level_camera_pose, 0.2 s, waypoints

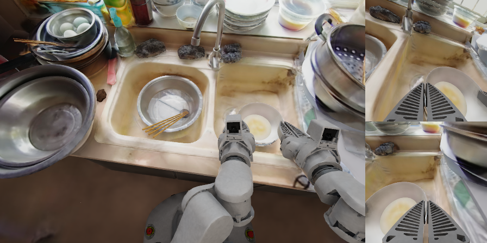R 342 551 240, 12 63 77, 99 -1 -15, 6. L 187 565 262, 27 60 75, 94 -31 -10, 5. Camera 680, -1 91 42, 100 1 0
R586638310512563577599499485006 L547641315527560575594469490005

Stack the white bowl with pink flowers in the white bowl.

R585639310512563577599499485000 L547643315527560575595469490000
